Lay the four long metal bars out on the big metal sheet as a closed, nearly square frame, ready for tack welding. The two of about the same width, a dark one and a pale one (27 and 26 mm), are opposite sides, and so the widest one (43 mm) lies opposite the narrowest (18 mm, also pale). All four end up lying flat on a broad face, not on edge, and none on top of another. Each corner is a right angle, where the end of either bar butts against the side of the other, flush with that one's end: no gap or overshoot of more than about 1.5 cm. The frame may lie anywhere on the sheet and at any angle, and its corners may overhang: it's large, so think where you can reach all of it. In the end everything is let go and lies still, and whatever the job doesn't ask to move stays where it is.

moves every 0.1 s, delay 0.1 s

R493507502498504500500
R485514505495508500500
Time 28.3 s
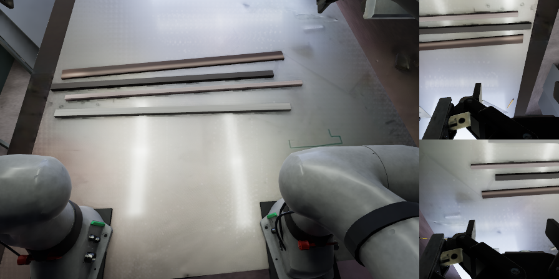C560 R569578372497588547400500493088e565536223 L398574365499587549400502494088e421536216

R471527510490516500500
R459538515486522501500
R451547520483527502500
R449550524481529503500
R449549527481530505491
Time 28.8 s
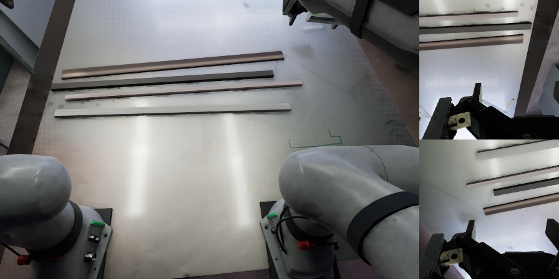C560 R554592374507594533402501519088e560527234 L398574365499587549400502494088e421536216

R448548530481530507491
R446548530481530509482
R445548530481530511490
R443548529482530512482
R443548528483531513490
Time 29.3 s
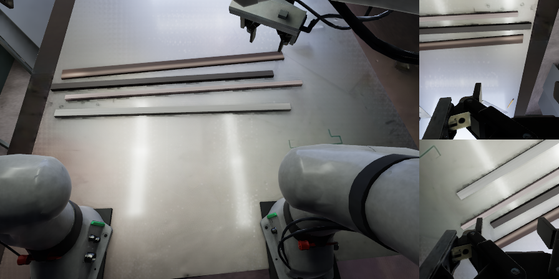C560 R536609380507599511413501550070e553513258 L398574365499587549400502494088e421536216

R442548527484531514482
R441548527485531515490
R441548527486531516482
R441548527487531517490
R440549527489531517487
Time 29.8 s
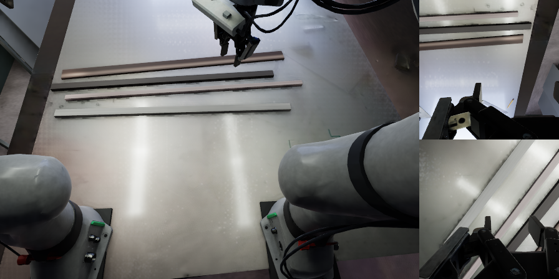C560 R516627387491599493438500578047e553509288 L398574365499587549400502494088e421536216

R440549527490531518495
R439549526491531518500
R439549525492530518500
R442554523493528517500
R446560521495526516500
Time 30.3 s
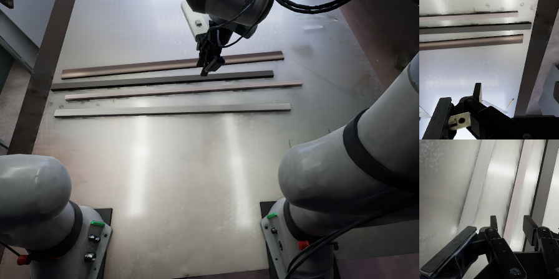C560 R495646394466593491471499596038e554514313 L398574365499587549400502494088e421536216

R462555516496518511500
R476549511497511507500
R487530509498505504500
R492513509500503503500
R494500508
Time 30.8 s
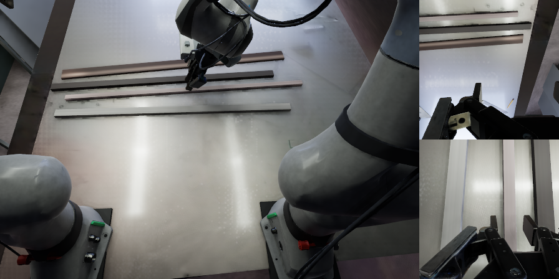C560 R485665397455589494489501599038e554524331 L398574365499587549400502494088e421536216

R496495507
R496494505
R497495503
R498496502
R498497500
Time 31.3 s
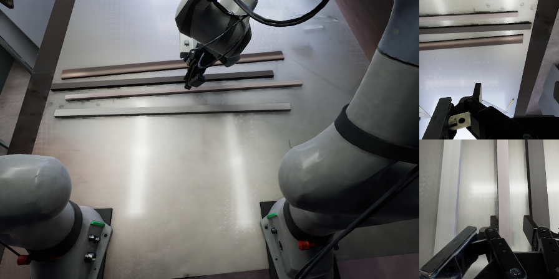C560 R484665399453588495490501600038e554525333 L398574365499587549400502494088e421536216

R499498500
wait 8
R501500498
R501501498
R501501498
R502509496
R502517495
R501522496
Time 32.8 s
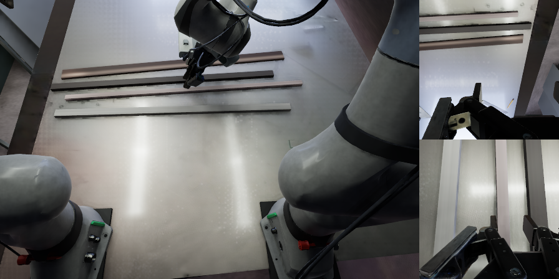C560 R483665399453588496491500600038e553525333 L398574365499587549400502494088e421536216

R500526498
R498525500
R497523502
R497518503
R496513504
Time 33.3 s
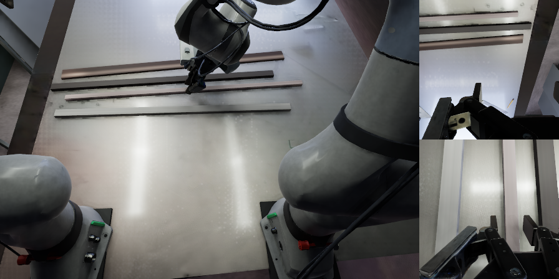C560 R485670397454589496491500600038e553526335 L398574365499587549400502494088e421536216

R496510505
R496508506
R496508505
R496507505
R497505503
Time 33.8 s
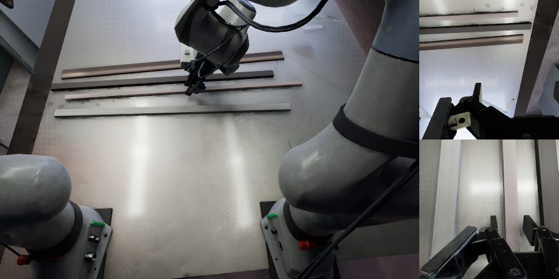C560 R484672398454589496491500600038e553528337 L398574365499587549400502494088e421536216

R499502502
hold
R501498500
R501497499
R501497498
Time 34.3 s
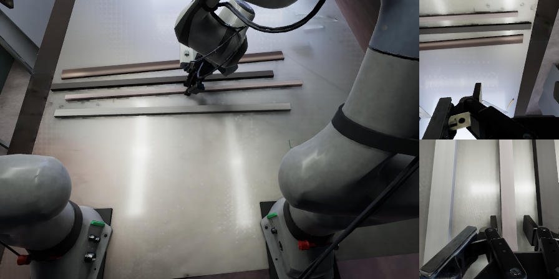C560 R483673399453588495491500600038e553530339 L398574365499587549400502494088e421536217

R501498498
R501498498
R502498499
R502498499
R502498499
R502497499500499499461 L507507506500504500500
R502497499500499499461 L514514512500508500500
R502497498500499499462 L528528525499515500500
R501498498499500500477 L540539536499522500500
R501498498499500500481 L549549544498527499500
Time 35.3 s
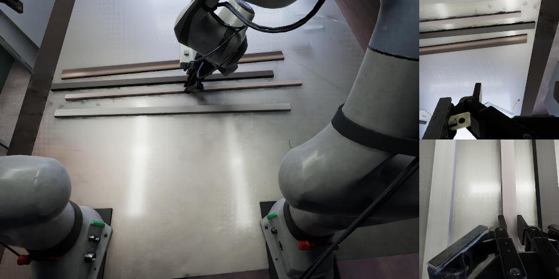C560 R483673399453588496491500600019e553529338 L401579368501587549400501501088e418533219

R501498498499500500481 L553553548498529499500
R501489498499500500481 L554555549498530499500
R501481498 L553554550498530499500
R507463494500498500490 L552554550498529500492
R512447491500497500490 L551552551498529501492
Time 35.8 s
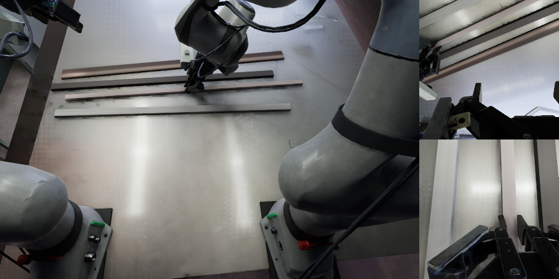C560 R484672398453588495490501599019e553528336 L421599383518588544407501537088e405519240

R535451476500493500490 L550550553498529501488
R556461463500490499490 L549549555498529502495
R573477451501486499490 L548550556499529503492
R579487446501485500490 L548551557500528504500
R578492445501485501490 L547551558501528504492
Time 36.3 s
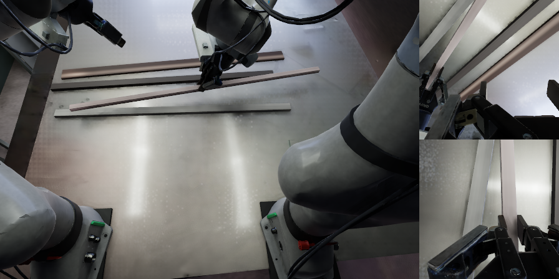C560 R499660388456589488478501597019e556517321 L441619398534589531427504568074e403510275

R575492447501485502490 L547552559501528505500
R572491449501485502490 L547552559501529506495
R571490451501484502490 L548553560501530506500
R572490451502484501490 L548554560501529505500
R574490451502483501490 L549556558500529504500
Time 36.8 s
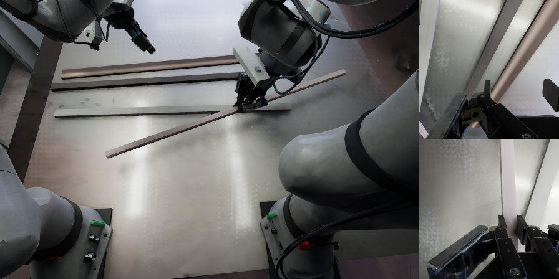C560 R529661367458588479459502591019e559511306 L459638415539590518456501590067e429515305

R575491451502483500490 L544561552500526502500
R576491451501482500490 L538563547500523501500
R570493455501484500490 L524556534500516499500
R563494459501485501490 L514546523500509498500
R545502472501489501490 L507525514501505497500
